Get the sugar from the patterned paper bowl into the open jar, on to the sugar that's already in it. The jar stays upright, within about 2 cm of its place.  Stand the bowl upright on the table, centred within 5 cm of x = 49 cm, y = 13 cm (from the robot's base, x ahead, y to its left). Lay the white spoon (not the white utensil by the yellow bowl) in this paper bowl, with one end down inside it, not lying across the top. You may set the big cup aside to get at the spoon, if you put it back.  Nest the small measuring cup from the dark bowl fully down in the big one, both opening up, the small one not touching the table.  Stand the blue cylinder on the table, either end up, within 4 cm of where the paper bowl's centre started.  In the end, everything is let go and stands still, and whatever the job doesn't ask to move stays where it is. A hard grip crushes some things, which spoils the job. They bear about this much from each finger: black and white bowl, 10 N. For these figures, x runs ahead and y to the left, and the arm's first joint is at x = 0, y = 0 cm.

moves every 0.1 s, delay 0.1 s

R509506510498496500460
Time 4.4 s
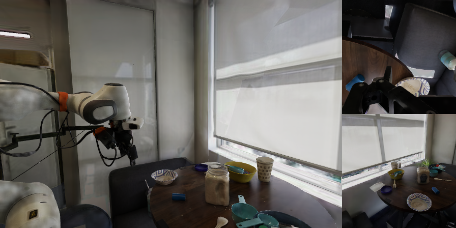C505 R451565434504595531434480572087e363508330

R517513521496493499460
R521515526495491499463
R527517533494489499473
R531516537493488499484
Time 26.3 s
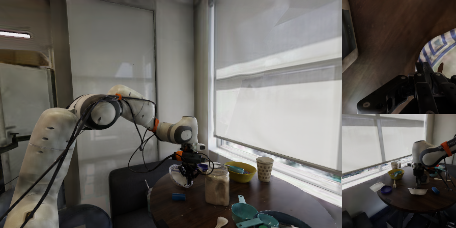C505 R523606463501600499408501540008e436503389

R498500502
R498500502
R498500502
hold
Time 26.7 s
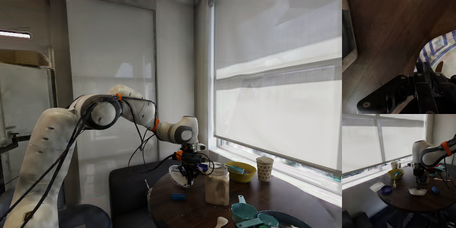C505 R522606463500600499408500540008e436503388

hold
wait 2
R498496501
R496492502
R494488503
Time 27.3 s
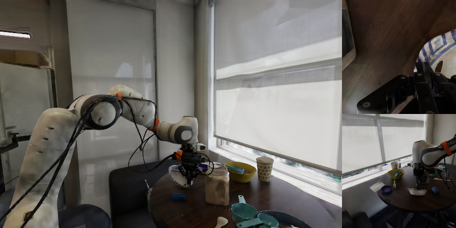C505 R522606463500600500408500540008e436503388

R492486504
R490484504
R488482504
R479475510500504499500
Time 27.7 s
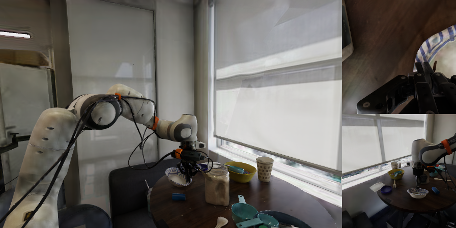C505 R521603465499600500408499539008e435503388

R470468515500508499500
R462472522500511499500
R458478526499512498500
R457486527499512498500
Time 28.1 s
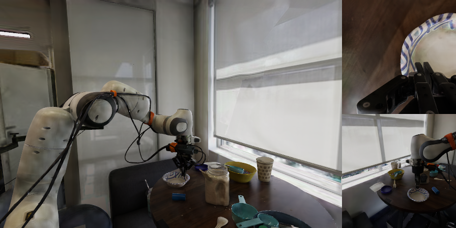C505 R513596471499600501410499543008e432501388

R468493518499510499500
R470497516499510499500
R469499516499511499500
R467499519499512498500
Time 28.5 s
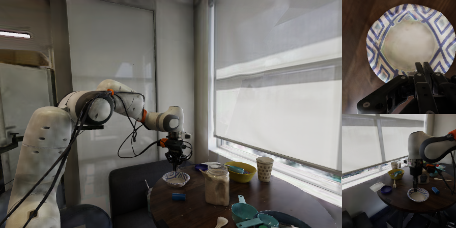C505 R503594479499600501414498550008e429500389

R470499515499510498500
R472499513499509498500
R477499509499508498500
R480499507499508498500
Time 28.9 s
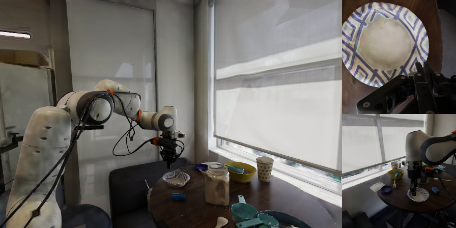C505 R495594486498600501418498557008e427500391

R482500505499507498500
R485500504499506498500
R487500502499505498500
R489500501498505498500
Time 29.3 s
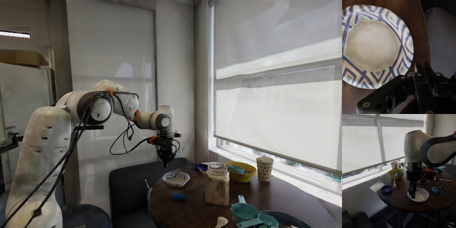C505 R490593489498600501420498560008e426500391

R489500501498505498500
R489500502499505498500
R490500502499505498500
R493500501499504498500
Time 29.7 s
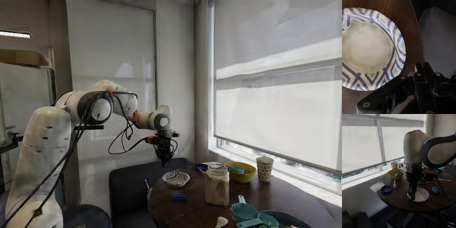C505 R487593491498600501422498562008e426500392

R495500499499503498500
R497500498499503498500
R498500497499503498500
R498500497499503498500
R498500497499503498500
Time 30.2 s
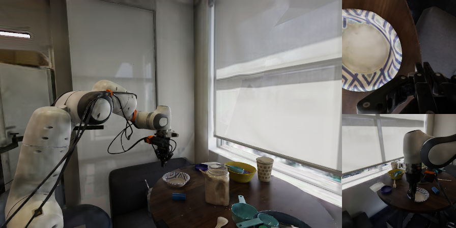C505 R486593492498600501422498563008e425500392

R498500497499502498500
R499500496
R501500495
R501500495
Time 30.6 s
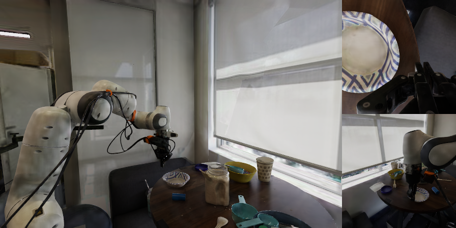C505 R485594492499600501424499564008e425500392

R501499496
R501499498
hold
hold
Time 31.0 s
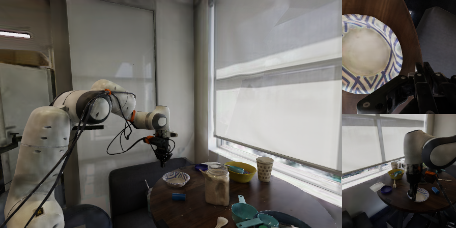C505 R486593491500600500424500565008e424500391

hold
R500501502
R501501502
hold
hold
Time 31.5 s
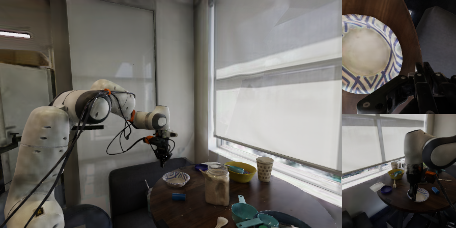C505 R486593491500600500424500565008e424499391

hold
R497514495500494500500
R493527489499488500500
R492528487499488500500
R494528490500491500500
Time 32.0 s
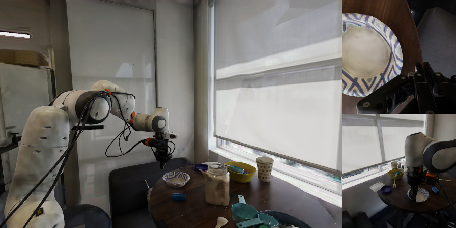C505 R485597490500600500421500561008e424499391

R496524494500494500500
R504517492500496500500
R511512490500497500500
R517506488
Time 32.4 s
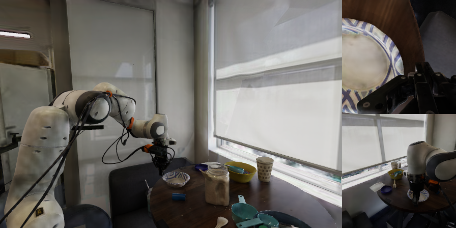C505 R484605487501600499418501557008e424499391

R521503487
R521501488
R519501489
R515500491
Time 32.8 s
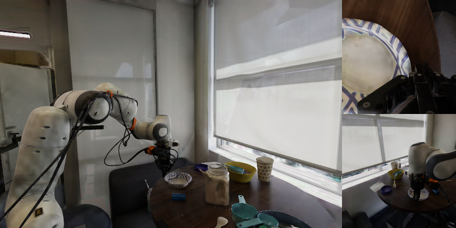C505 R489606484501600499418501557008e425500391

R510500495
R509500496
R509500497
R510500496
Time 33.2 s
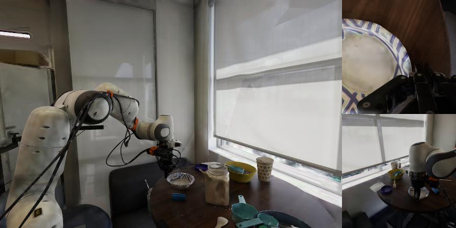C505 R492606482501600499418502557008e426500390

R511500495
R511500495
R509500497
R506500499
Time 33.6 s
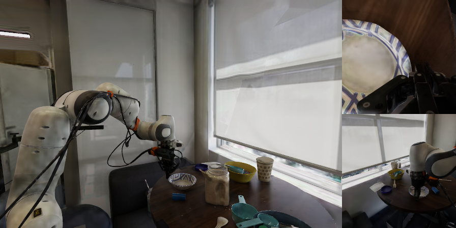C505 R494606480501600499418502557008e426500390

R504500501
R503500501
R503500501
R503500501
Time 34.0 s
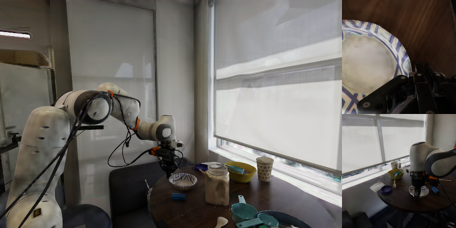C505 R495606480501600499418502557008e426500390

R503500502
R502500502
R500500503
R499500504
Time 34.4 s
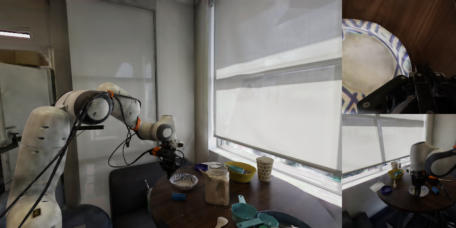C505 R496606479501600499417502556008e427500389

R499500504
R499500504
R500501503
hold
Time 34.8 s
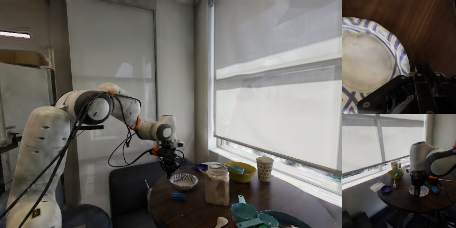C505 R495606480501600500417501555008e427500390

hold
hold
hold
hold
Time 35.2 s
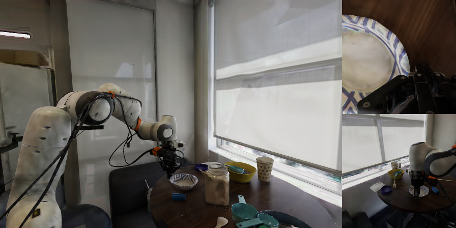C505 R496606480501600500417501556008e427500390

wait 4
R495485501500501500500
R492471504501502499500
R493467496503509494540
R494468486504515489540
R496477473505520486540
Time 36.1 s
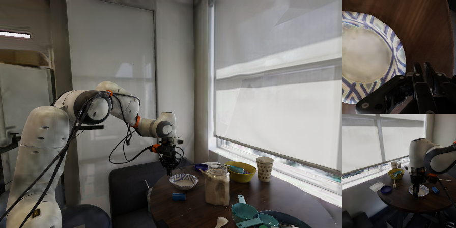C505 R495600482502600502419501558016e425499388

R497487463506522483531
R498495457506523482521
R498499453507524481512
R498500453507524481500
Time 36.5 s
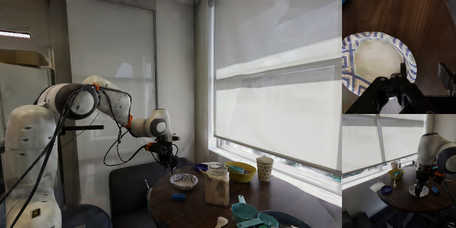C505 R497596475517598505433507574051e418495381

R497500453508523482500
R497499454509523482500
R498498454509523482500
R498498455509523482500
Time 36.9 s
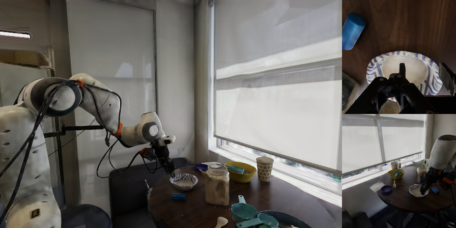C505 R499596464535594505454512588052e410492372

R496498457509522482500
R496499459509522482500
R495499459510522482500
R494499470508515487500
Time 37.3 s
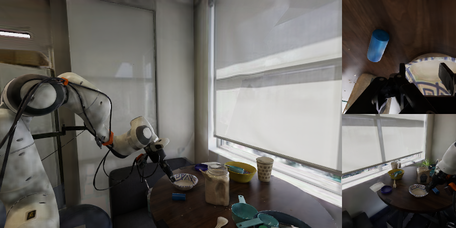C505 R501595453551586501478512597052e403491367

R494499473507513488500
R496499475507513489500
R497499476507513489500
R496500481505509492500
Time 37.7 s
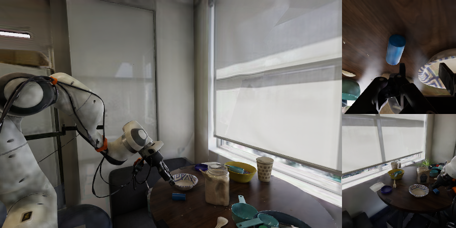C505 R501595445560580497494508599052e398491364

R495500483505507492500
R495499484504506493500
R496500484504506493500
R496500484504506493500
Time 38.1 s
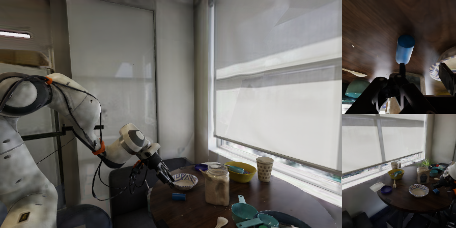C505 R501595441565576495503505600052e395491364

R496500485503507493500
R495500485503507493500
R495500486502505494500
R495499489502503495500
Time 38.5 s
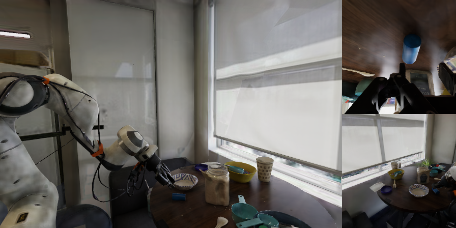C505 R502595439568573492509502600052e393491364

R496499490501502496500
R496499492501501497500
R496500493501501497500
R495500494
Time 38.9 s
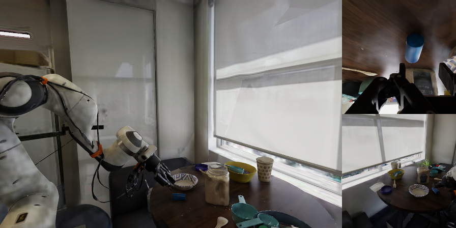C505 R502595438568572492511501599052e392491363

R495501494
R495500495
R497500496
R498499498
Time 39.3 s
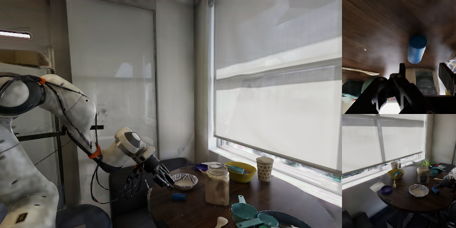C505 R501595436570571491512500599052e391492363

hold
hold
R501501503
R501501503
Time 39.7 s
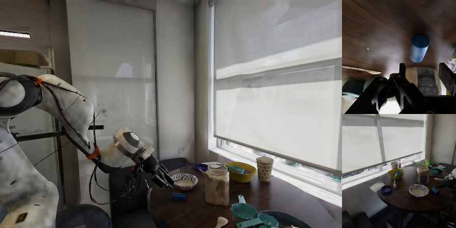C505 R500594435571570491512500599052e390492362

R501502503
R501502503
R501502502
R501502502
R501502502
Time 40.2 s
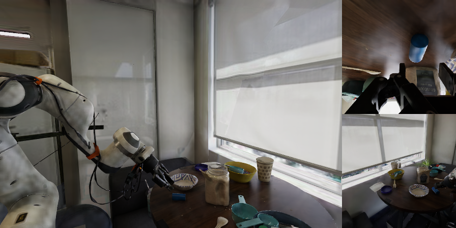C505 R500595436570570492512500599052e390492362

R508513501
R515524500499499501500
R517531499
R517532500
R515526503
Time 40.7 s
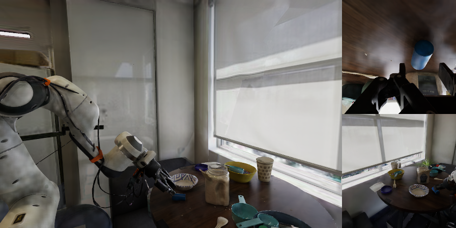C505 R503601434571570492511501599052e394491365

R512519506
R510512507
R508507506
R506503505
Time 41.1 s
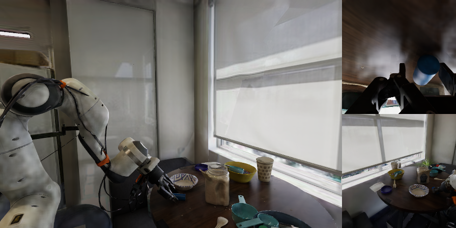C505 R506607434570571491511501599052e401491368

R505500505
R504498504
R504497504
R504497503501500499460
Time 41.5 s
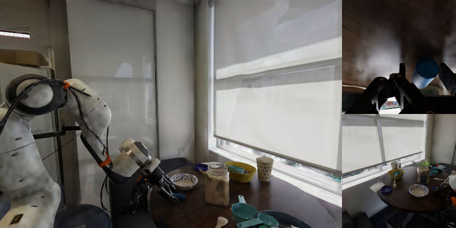C505 R506608434569571492511501599052e403491369

R503497503500500499460
R502498503500500499460
R502499502500500500462
R501500501500501500471
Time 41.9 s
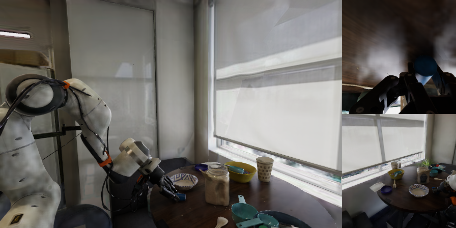C505 R507608435570571492511500599029e403491369

R501500500500501500471
R500489499500501503471
R500477498500500507490
R499466499501500514490
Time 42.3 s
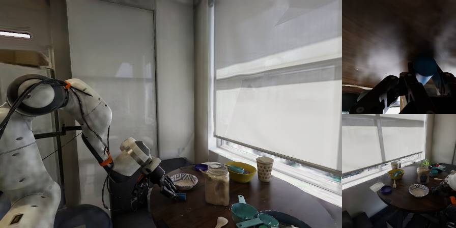C505 R507607436569572492512500599029e403491369

R498458500502499519490
R493457508503498523490
R488461514503497524490
R482470523502497526490
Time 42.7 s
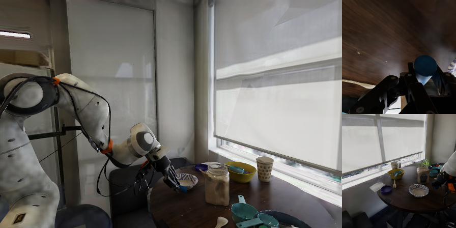C505 R508597437554584493514499599029e400491366

R480478530502497527490
R479486535502497528490
R481491539503496529490
R483495541503496530490
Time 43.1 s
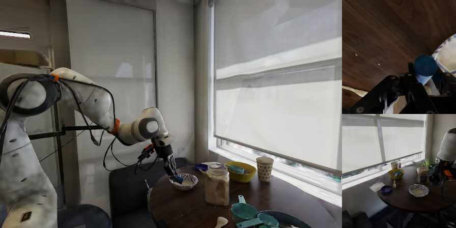C505 R503589444532595496514500599029e403491366

R484496543503497530490
R484496544503497530490
R483495545504497530490
R483495546504497529490
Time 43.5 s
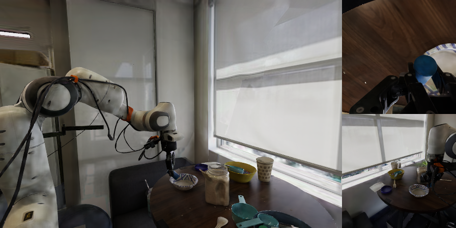C505 R499588454505600499514501599029e413493373

R483494546504497529490
R483495546504497529490
R483495547505496530490
R484499546505496530490
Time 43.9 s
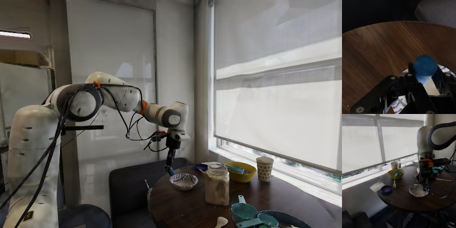C505 R494587466478598502514501599029e425497382

R485502545505497529490
R487511538505497529490
R490517531506497528490
R493513522505497522490
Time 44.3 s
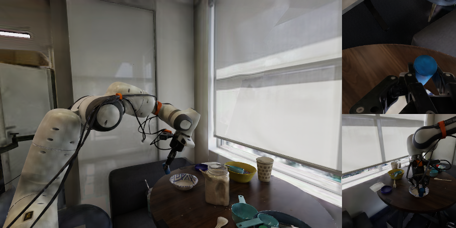C505 R490590476452588504514503599029e438506391

R495512515505497519490
R494508511505497517490
R493505510505498515490
R493503509505498514490
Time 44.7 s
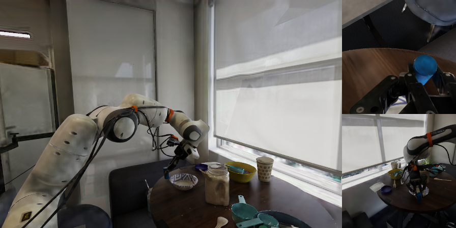C505 R490598479438578506513503599029e448514396

R493498508504498510490
R492497508504497507490
R492496507504497505490
R491497507504497504490
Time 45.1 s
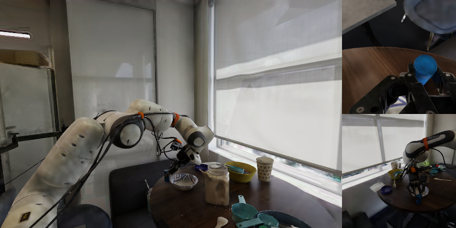C505 R490601479432573507513503599029e452519398

R491498506503498504490
R491499506503498504490
R491498506503498503490
R491498506503498503490
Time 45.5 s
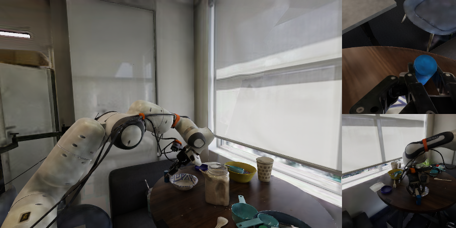C505 R490602479431572507513503599029e453520398

R491498506503498503490
R491498506503498503490
R491498506503498503490
R491498506503498503490
R492498505502498502490
R494498503
R496498502
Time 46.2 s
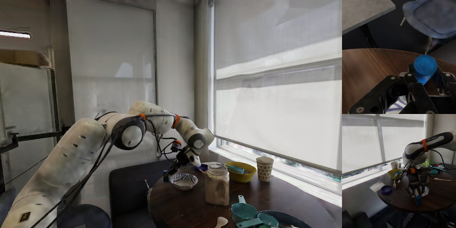C505 R489602480430571508512501599029e453520398

R497498501
R498498501
R499498500
R500498499
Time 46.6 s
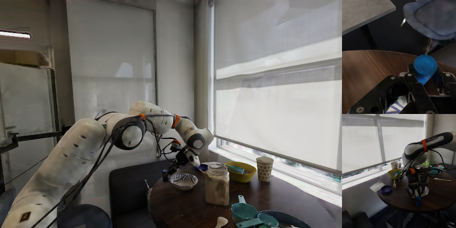C505 R488602481429570507511500599029e453520398

R501498499
R502498498
R502498499
R501498499
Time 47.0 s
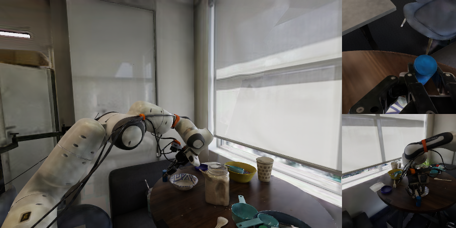C505 R488602481429570507511501599029e453520399

hold
hold
hold
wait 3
R500499499500500500523
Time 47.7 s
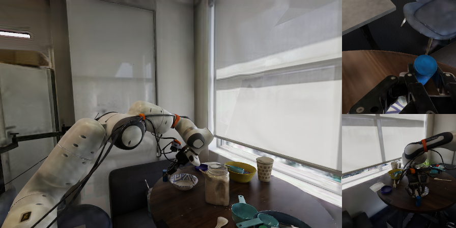C505 R488602481430571507511501599029e453520399

R499499499500500500523
R499499500500500500523
R499500500500500500515
R506485499500500500505
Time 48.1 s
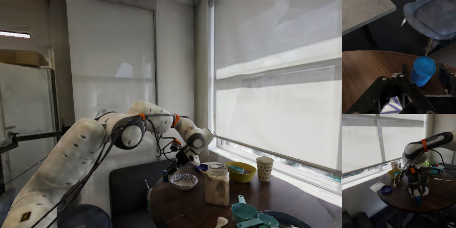C505 R488601481430571507511501599049e453520399

R513470498
R518465499502495496500
R521467500503491491500
R526480501504486487507
